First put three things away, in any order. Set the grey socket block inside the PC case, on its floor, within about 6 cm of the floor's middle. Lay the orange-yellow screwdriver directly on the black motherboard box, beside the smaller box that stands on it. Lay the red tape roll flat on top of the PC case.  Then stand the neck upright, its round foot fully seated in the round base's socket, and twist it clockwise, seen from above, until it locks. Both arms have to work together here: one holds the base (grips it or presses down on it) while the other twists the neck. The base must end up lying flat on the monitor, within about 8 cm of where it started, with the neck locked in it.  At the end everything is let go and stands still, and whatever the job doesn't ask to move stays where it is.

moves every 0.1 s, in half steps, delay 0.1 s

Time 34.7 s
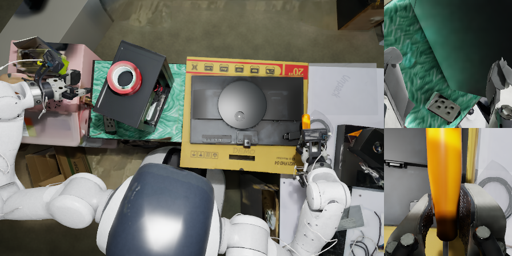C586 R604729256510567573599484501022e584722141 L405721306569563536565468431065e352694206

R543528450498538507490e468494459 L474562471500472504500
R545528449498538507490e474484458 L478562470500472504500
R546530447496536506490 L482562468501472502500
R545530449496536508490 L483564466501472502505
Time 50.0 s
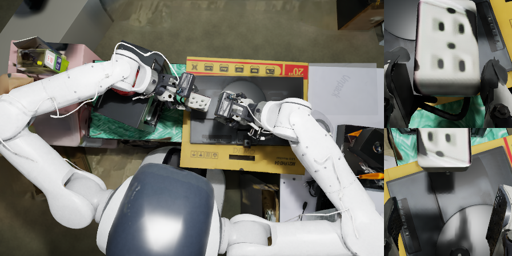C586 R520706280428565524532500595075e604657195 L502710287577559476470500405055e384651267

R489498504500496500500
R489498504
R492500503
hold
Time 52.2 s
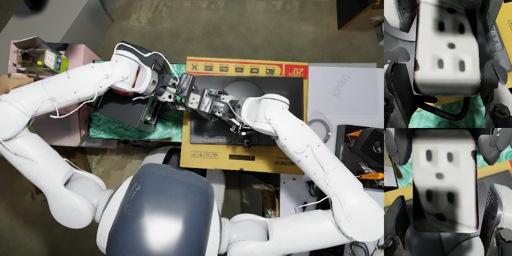C586 R507710283426563524531500595059e600656205 L502710287577559475470500405055e384651267

R499500498500500500460
R500500500500500500460
R500500500500500500460
L500498500500500500527
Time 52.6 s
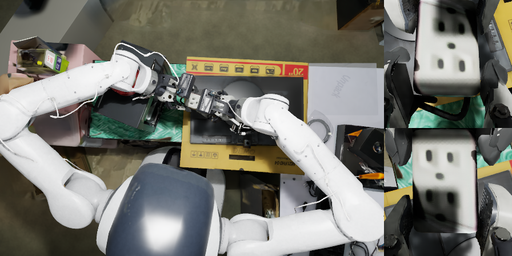C586 R507710283426563524531500595055e600656205 L502710287577559475470500405055e384651267

L498498501500500500527
L498498501500500500522
L498500501500500500506
R489526498491508499490 L479482508
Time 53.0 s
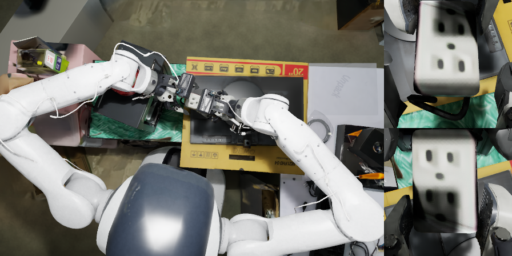C586 R507710283426563524531500595055e600656205 L502709287577559475470500405079e383651267

R476552498483516500490 L457466516500496500500
R467564493480516499490 L454450526502482499500
R466558495481516501490 L460444523501474502500
R475540496485510501490 L472456517501480502500
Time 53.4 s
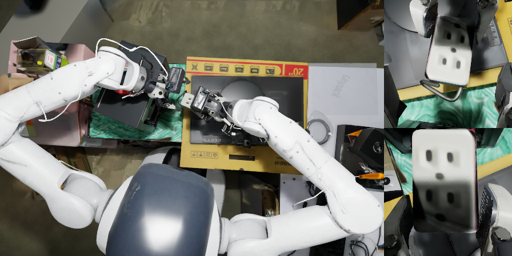C586 R503719284429566526542509590055e598656209 L495702290579559481477499403080e377650262

R471544498484512502490 L473456519503474501491
R463552503482518503490 L468452523501466502491
R455560500479518506490 L468454518501470502477
R453558500479518506490 L470466516499476503481
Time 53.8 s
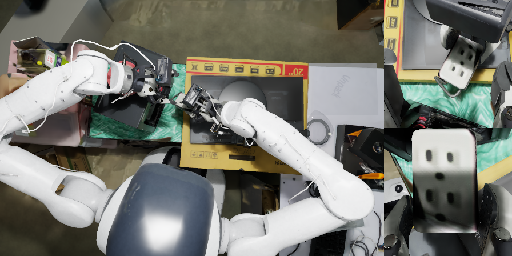C586 R497727284431567526550519584055e595657216 L489693293580559495495499400073e371649254

R450554504479518508490 L473478512497482503471
R446550505480518510490 L476482511497486503480
R446550505480518510490 L476488511497488503471
R446550505480518510490 L476488511499490503480
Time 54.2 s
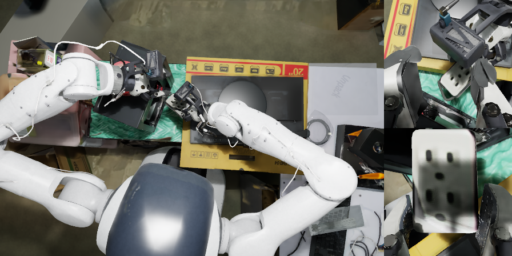C586 R486739285431567526561536571055e589663226 L483688296579561506510496401034e366650249

R445548508483518511490 L474490512497490503471
R446548509483518513490 L474492512497490503480
R443546508484518514490 L475494513497490503492
R446548509486518514490e454528538 L475494513495490504500
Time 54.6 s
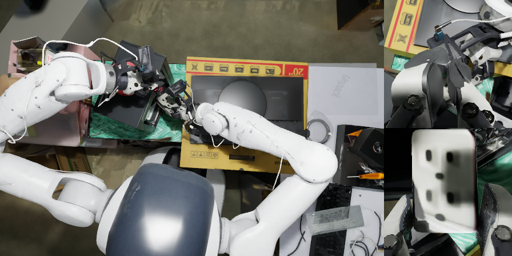C586 R477748287429565527566548558055e583671234 L479686298577563509516495401000e364651247

R446548509488518513490e450522538 L473494512495492504500
R450552510489518510490 L473494512495492504500
R454556508492520512490 L473496512495492504500
R454558508494520513490e450540527 L473496512497492503500
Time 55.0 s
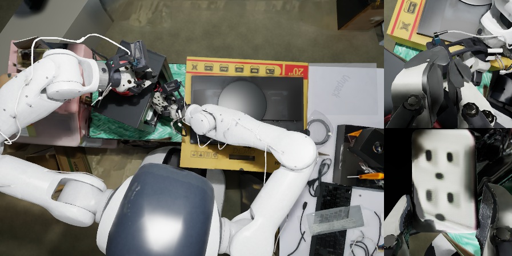C586 R466757290427561532568559544055e575678241 L473685300575566511522492403000e363652246

R460558508497518510490e446526526 L482498509
R469558509501516504490 L493500505
R481548507502512499490
R488538502501510497490e459504515
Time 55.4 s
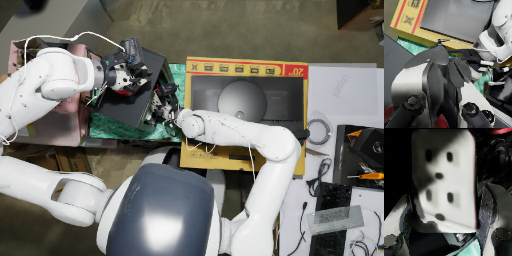C586 R458767294428555542569564533055e565686245 L470684301574567513525491403000e362653245

R491530505505508496490e455488517
R493528505509502490490
R496528506510502486490
R496530508513502482490
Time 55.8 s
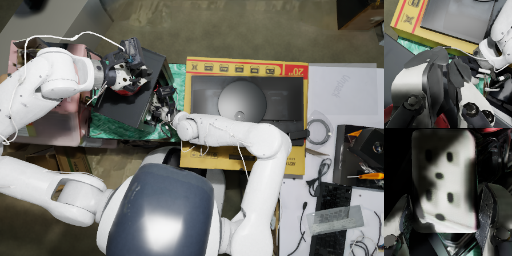C586 R456774295434557548574560531055e556686248 L470684301573567513525491404000e362653245

R493526505514496475490e431466515
R493522505517490470490e418450515
R491508510521486464490
R495508510519488465490
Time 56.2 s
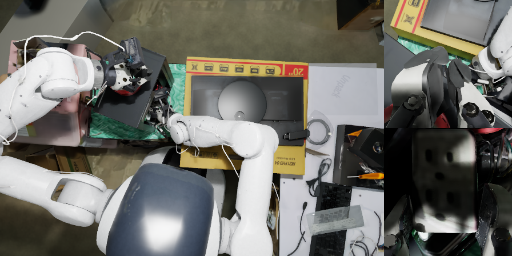C586 R455780296443563553582541540055e545681250 L470684301573567513525491404000e362653245

R490504508518486468490
R492504507518486468490
R490506508518486468490
R492510507515486471490
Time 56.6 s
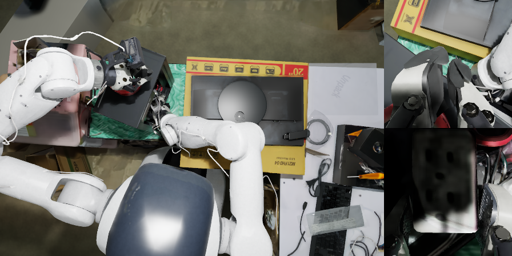C586 R453781297454569556585516551055e534677251 L470684301573567513525491404000e362653245

R494508507510492481490
R500506506505496492490e501514502
R501510504e514520503
R503512501
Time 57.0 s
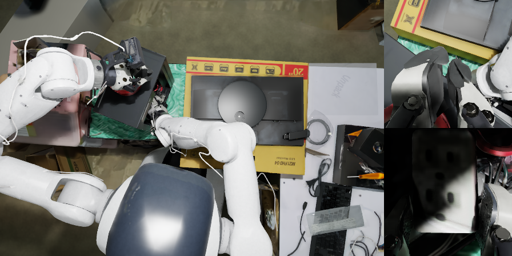C586 R452783298459570558583502556055e528677250 L470684301573567513525491404000e362653245

R501510502
R501510504
R503508503
R500504500
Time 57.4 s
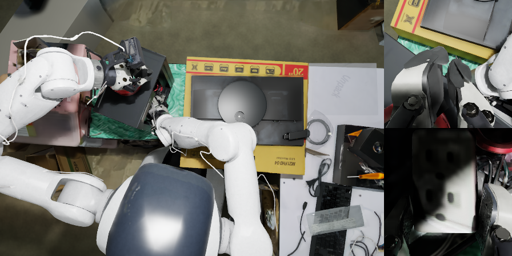C586 R453785298459570558583503556055e529679250 L470684301573567513525491404000e362653245

hold
hold
hold
R500500500502500499522
R502496499502500499522
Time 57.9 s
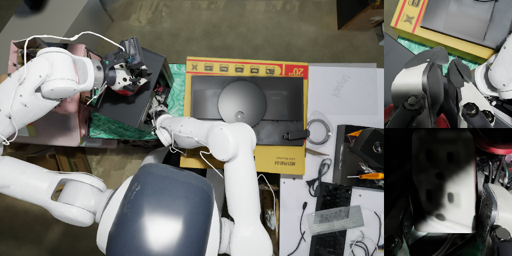C586 R453785298459570558583503556056e529679250 L470684301573567513525491404000e362653245

R502496499499500498518
hold
R499496503
R499496503
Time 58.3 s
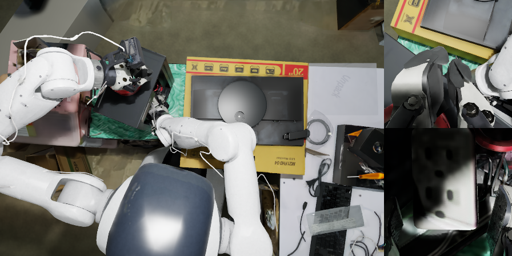C586 R453785298459571558583502556075e529679250 L470684301573567513525491404000e362653245

R499496503
hold
hold
hold
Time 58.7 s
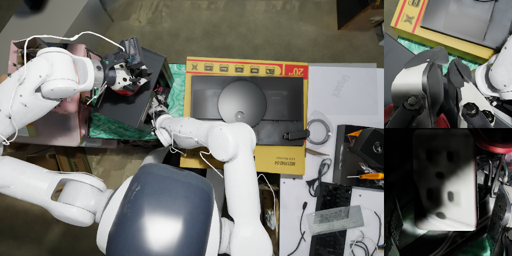C586 R453785298459571558583502556075e529679250 L470684301573567513525491404000e362653245

hold
R501486497495504510500
R504472494489508521500
R509478497485512529500
R512488498484514532500
R512498493482514532500
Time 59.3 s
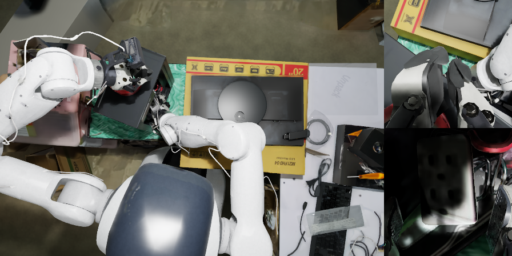C586 R453780298452568556584519550075e537679251 L470684301573567513525491404000e362653245

R510498492483514534500
R509494490482512532500
R509492490482512532500e525498497
R509476490480508533500e522478496
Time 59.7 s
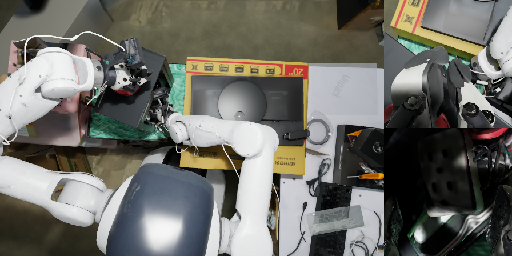C586 R455779296441561552581545538075e547682250 L470684301573567513525491404000e362653245

R513466489481500528500
R529436485483488517500
R542412480487478505500
R553404487498472494500e545394471
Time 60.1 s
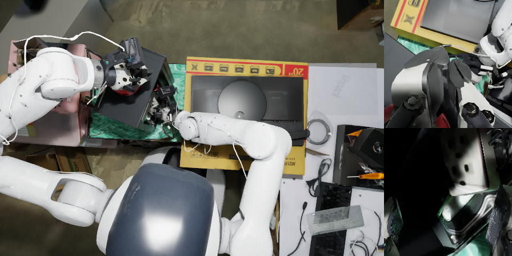C586 R458769292429558540570563533075e555675248 L470684301573567513525491404000e362653245

R562414488508472486500e535396463
R566434488513474482500
R564442489513478484500
R562450490516480486500
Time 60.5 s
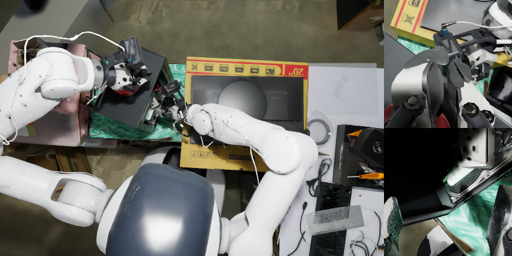C586 R469754288427563528567555550075e563656241 L470684301573567513525491404000e362653245

R560450490517480487500
R560454490514482486500
R559454493514484486500
R562460494510494488500
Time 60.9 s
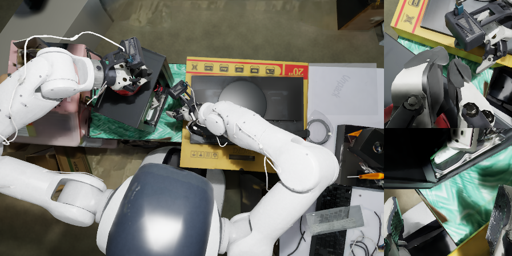C586 R481744286430567525563542565075e568645233 L470684301573567513525491404000e362653245

R564466495503504486500e535468451
R568476498494516485500e530472455
R565480502489524487500
R565488502484528487500
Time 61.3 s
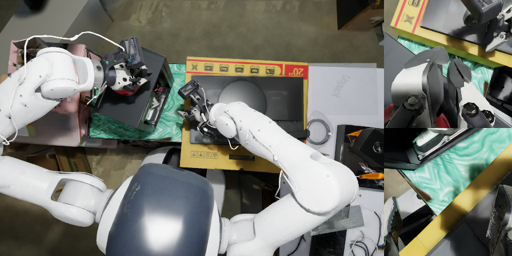C586 R494738285439574528571536561075e573638224 L470684301573567513525491404000e362653245

R561492503483532489500
R557494504482532492500
R556496503480530492500
R555498505482530492500
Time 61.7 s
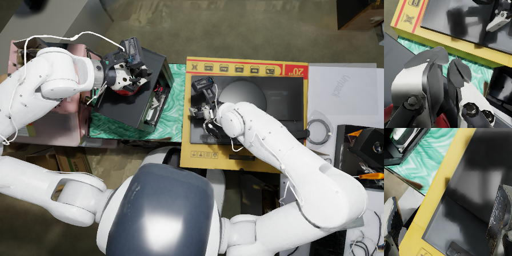C586 R506737286451582530585536538075e574634218 L470684301573567513525491404000e362653245

R556500507482532492500
R555504505482532492500e512502491
R558506506482532492500e512504493
R553508504483532494500
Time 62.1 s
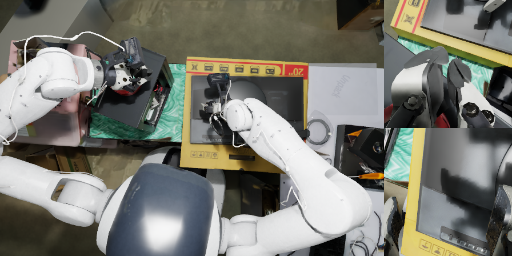C586 R518737287464589528593534512075e575632216 L470684301573567513525491404000e362653245

R555512505482532492500
R557514504481532490500
R555518505481530490500
R555524503481530488500
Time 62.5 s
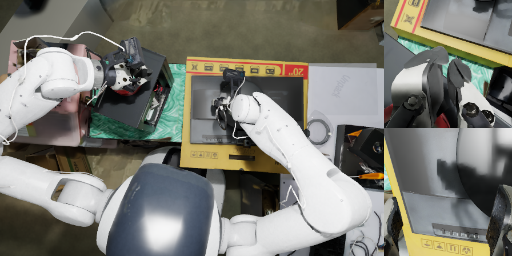C586 R529740287476594523595528485075e574632217 L470684301573567513525491404000e362653245

R557526504481530488500
R548524503483526489525
R541522502485522488525
R532520501488516492516
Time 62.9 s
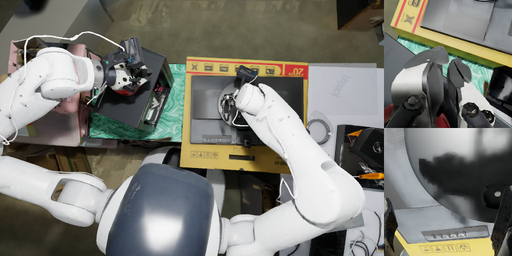C586 R539744288488598514592517463090e572634221 L470684301573567513525491404000e362653245

R528518500489514493500e500516517
R525518499489514493500
R522518502490512495500
R522520501492512495500
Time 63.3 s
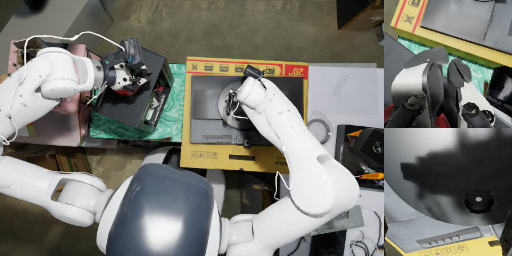C586 R545747288494600508588509453099e571636224 L470684301573567513525491404000e362653245

R525522499491512493500
R521522499490510495500
R520524501490510495500
R515516499495506498500
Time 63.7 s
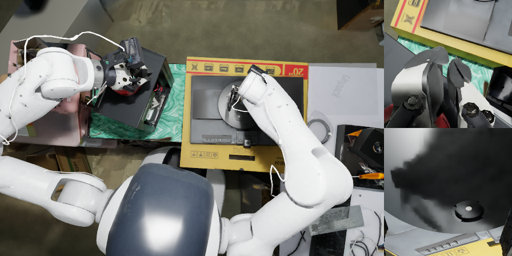C586 R549750289498600501584502446099e569638227 L470684301573567513525491404000e362653245

R508516497497504499500
R508518497497504499500e487504511
R508520497e483504513
R506512500
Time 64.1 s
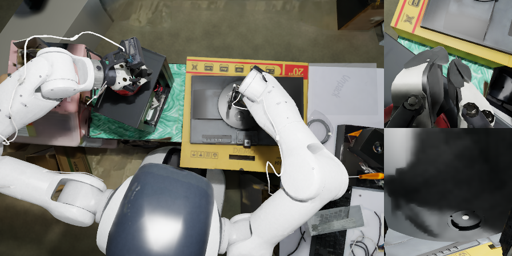C586 R551754289499600499582500443099e567640230 L470684301573567513525491404000e362653245

R504510500497502499500
R504512499
R503516497
R503516497
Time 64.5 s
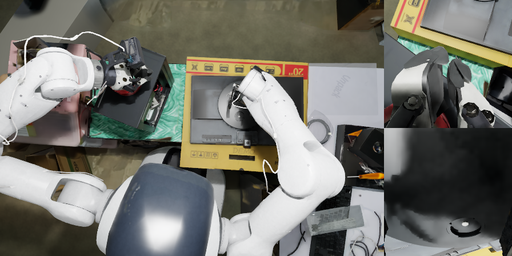C586 R551755289500600498582499442099e566641231 L470684301573567513525491404000e362653245

R502514499
R502510499
R502506499
R501504497
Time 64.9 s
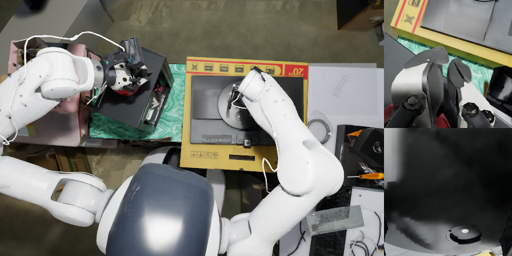C586 R551757289500600498582499442099e566642232 L470684301573567513525491404000e362653245

R501504497
R501504497
R501504497
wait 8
R501504497
R501504497
R501504497
R501504497
R501504497
R501504497
R501504497
R501504497
R501504497
R501504497
R501504497
R501504497
R501504497
R501504497
R501504497
R501504497500494500500
R501502497500490500500
R501502497500484500500
R501502497497480499500
R503502497497478499500
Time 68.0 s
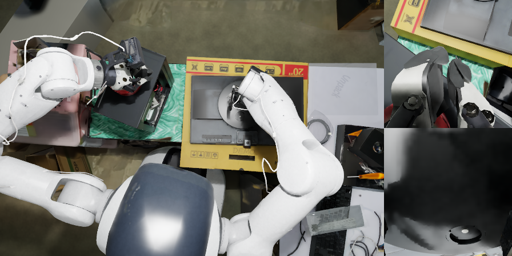C586 R551757289500600499587500450100e566642232 L470684301573567513525491404000e362653245

R503502497500478500500
R500502496500478500500
R500502494498478501500
R500502496498478501500
